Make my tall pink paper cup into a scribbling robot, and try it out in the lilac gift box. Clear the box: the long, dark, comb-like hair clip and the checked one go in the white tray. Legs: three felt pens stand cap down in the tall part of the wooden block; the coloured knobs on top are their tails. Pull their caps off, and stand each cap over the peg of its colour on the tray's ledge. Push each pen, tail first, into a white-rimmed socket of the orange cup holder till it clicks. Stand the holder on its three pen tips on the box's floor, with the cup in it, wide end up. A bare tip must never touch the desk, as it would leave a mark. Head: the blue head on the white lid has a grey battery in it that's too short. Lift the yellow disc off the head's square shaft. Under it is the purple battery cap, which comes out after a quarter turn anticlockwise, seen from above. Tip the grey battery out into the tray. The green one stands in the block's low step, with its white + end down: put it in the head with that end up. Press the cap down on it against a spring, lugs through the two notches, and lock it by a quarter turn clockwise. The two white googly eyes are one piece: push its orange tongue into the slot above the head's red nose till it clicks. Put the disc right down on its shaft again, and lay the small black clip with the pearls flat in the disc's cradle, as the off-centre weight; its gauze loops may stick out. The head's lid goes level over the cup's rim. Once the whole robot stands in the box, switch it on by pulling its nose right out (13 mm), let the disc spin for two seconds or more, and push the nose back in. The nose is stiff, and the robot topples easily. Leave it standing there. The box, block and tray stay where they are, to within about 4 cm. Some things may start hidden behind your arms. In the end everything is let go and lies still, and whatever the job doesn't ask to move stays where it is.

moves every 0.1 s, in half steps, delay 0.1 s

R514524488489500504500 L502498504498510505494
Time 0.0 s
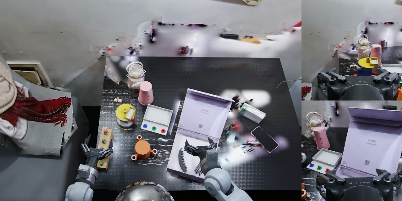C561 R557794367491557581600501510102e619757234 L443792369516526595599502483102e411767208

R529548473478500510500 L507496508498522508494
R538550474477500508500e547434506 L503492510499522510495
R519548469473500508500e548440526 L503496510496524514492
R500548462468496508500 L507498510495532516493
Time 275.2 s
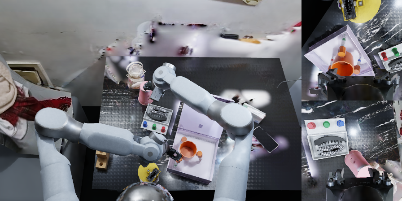C561 R501797429482592535409471529070e576704342 L526795354540585534429505570101e409710341

R496512500515488490508e506516499 L465508439500494484500
R492516502516488491514 L484504466499498494500
R490516507523484488512 L498500488
R493522504525482484518 Le498508496
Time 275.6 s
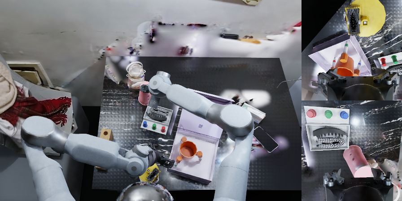C561 R500799431486587547404476516087e576705342 L522796347545582536427510568101e400714336

R489524501524480485512
R488524500524480485509
R491524500525482484500e498522501
R488524500522482486500e498526501
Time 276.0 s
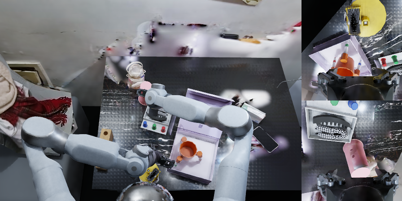C561 R498801433488579560401484501100e576706342 L522796346545582536427510568101e400715336

R489524497517486489500
R494516501515488490500
R493516499515488490500
R494516501518488490500
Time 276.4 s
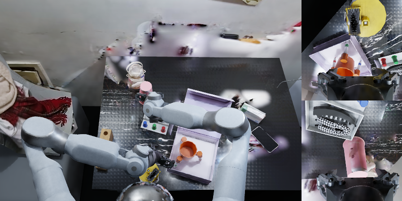C561 R497804434488570570401495488100e575710342 L522796346545582535428510568101e400715336

R494518501518488490500e501528497
R496514497508492493500e504524498
R499510494
hold
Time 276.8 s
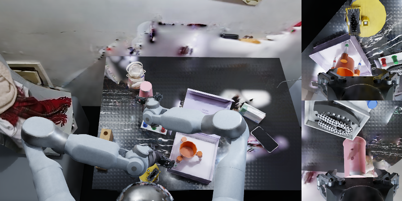C561 R495807434487566574402500482100e574713342 L522796346545582535428510568101e400715336

hold
hold
R502514520
R499528535
R500524530
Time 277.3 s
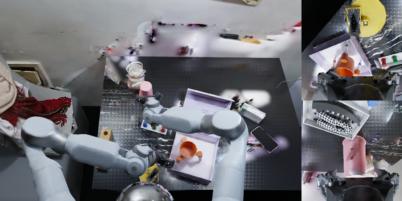C561 R495808436486566574402500482100e573714342 L522796346545582535428510568101e400715336

R500522525
R500522525e489536497
R499524523e491540496
R498520517
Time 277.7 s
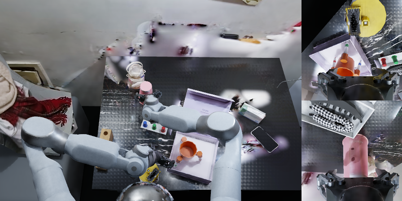C561 R495813442487566574402500482100e570719342 L522796346545582535428510568101e400715336

R497514515
R498510513
R498510513
R498510513e495524496
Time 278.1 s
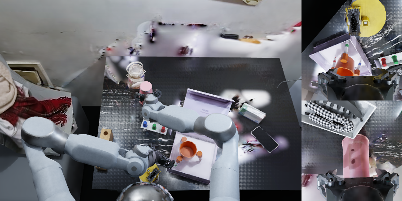C561 R494815444487566574402500483100e568723342 L522796346545582535428510568101e400715336

R498512513e495528496
R501512506
R502504504500500500494
R498500501500500500494
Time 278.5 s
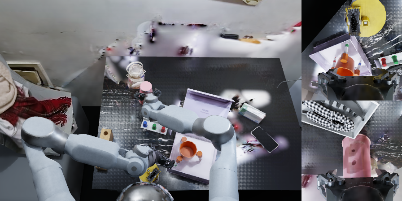C561 R494817446487566574402500483100e567726341 L522796346545582535428510568101e400715336

R498500501500500500488
R498500501500500500488
R498500501500500500488
R498500501500500500488
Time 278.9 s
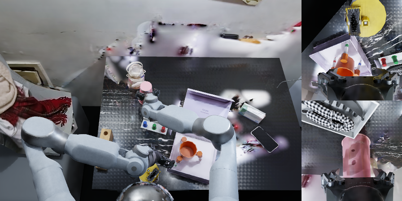C561 R494817446487566574402500482084e567726341 L522796346545582535428510568101e400715336

R500500500500500500488
R500502500500500500488
R500502500500500500488
R500502500500500500488
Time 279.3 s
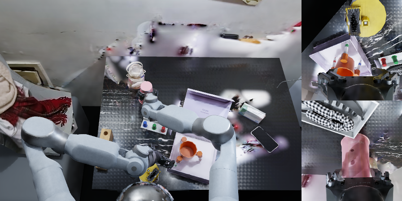C561 R494817446487565574402500482072e567726341 L522796346545582535428510568101e400715336

R500502500500500500494
R500502500500500500494
R499502498500500500494
R499500498500500500504
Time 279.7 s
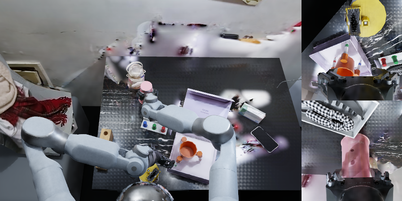C561 R494817446487565575402500483072e567725341 L522796346545582535428510568101e400715336

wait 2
R501472497
R501442497
R500438504
R502436504501500511500
R507434496499498519500
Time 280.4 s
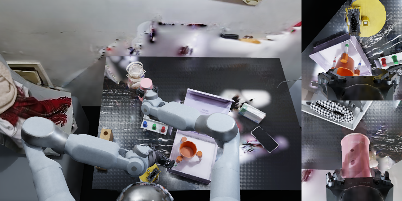C561 R494808446486565574402499482072e570721342 L522796346545582535428510568101e400715336

R509442500500500516500e552492487
R511442496501498522500e562500480
R509440488499496535500
R527430490499500539500 L509456509499500494500
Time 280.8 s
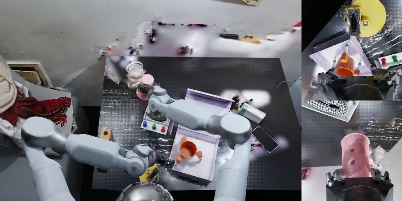C561 R496795444472562573404480481072e584719338 L522796346545582535428510568101e399713336

R525424491500498538500 L518410515497500490500
R522428486499498539500 L526384527500500487500
R526430486499498539500 L528386526500500487500
R527434483499498539500 L530390529499500485500e487476493
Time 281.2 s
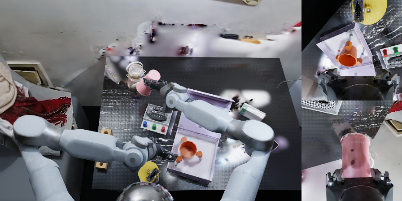C561 R500783442457554572412457480072e597719331 L525779349550580533428516568101e397708335

R529438482498498538500 L533390535498500483500e490486494
R530440479496498539500 L541404546497498477500
R531442478496498539500 L554414557495498471500
R533446477496500539500 L531456540496498484500
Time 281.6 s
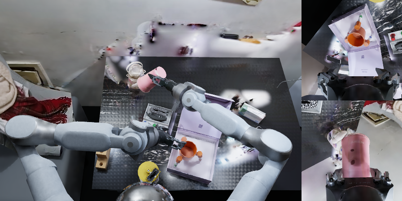C561 R505768438440539570431431479072e610721321 L535756357563571531433531568101e395705334

R534448475496500539500 L506488519
R535450472496498539500
R537452471496498539500
R538456470493498538500
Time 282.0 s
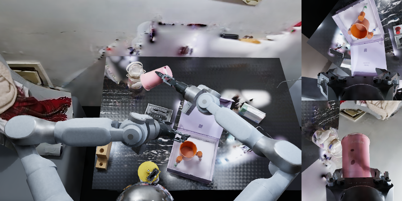C561 R512758433431523568453414481072e619723312 L535755359564570531433532567101e395705334

R537460468493498538500
R537460468495500537500
R537466464493500538500
R538466461493498538500
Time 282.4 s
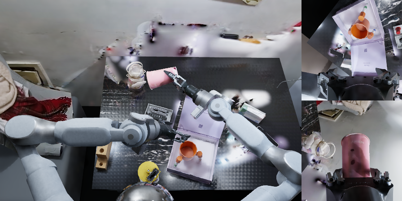C561 R518751427426508567476404484072e624725304 L535755359564570531433532567101e395705334

R540470460492500536500
R540474460492500536500
R535476456493498538500
R537482455491500537500e516518455
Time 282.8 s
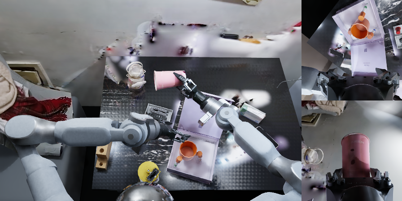C561 R526744419426491566503401489072e628727295 L535755359564570531433532567101e395705334

R538486452491502537500e515516453
R537488450492502539500
R534494450491500537500
R532498446491500537500
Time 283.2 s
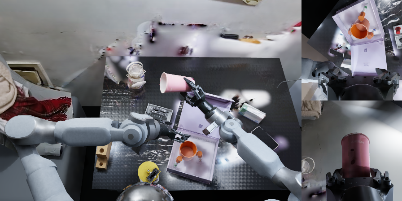C561 R534741410431475568530405495072e631730286 L535755359564570531433532567101e395705334

R532500446491502537500
R528508444488502536500
R527514440488502536500
R523522437488504536500
